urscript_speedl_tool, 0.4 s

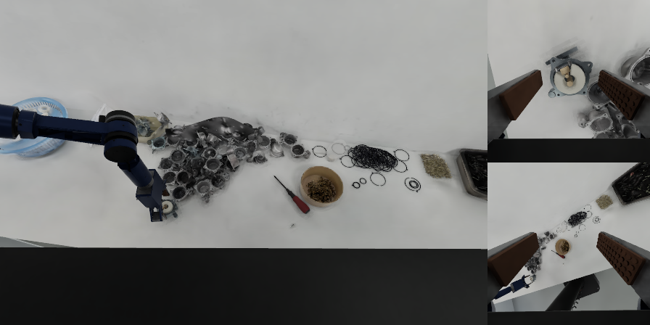R 503 274 229, -7 82 57, 76 41 -50, 75. L -258 736 278, 0 100 0, -7 0 100, 74. Base. Head 0 58. Camera 778, 0 85 52, 100 0 0

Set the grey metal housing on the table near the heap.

speedl(in_tool([0.000, 0.000, 0.000, 0.00, 0.00, 0.00]), a=5) # right
rq_move(3) # right
speedl(in_tool([0.000, -0.001, 0.025, 0.00, 0.00, -0.01]), a=5) # left
rq_move(140) # left
set_base([0.000, 0.000, 0.000])
set_head([0.00, 0.00])
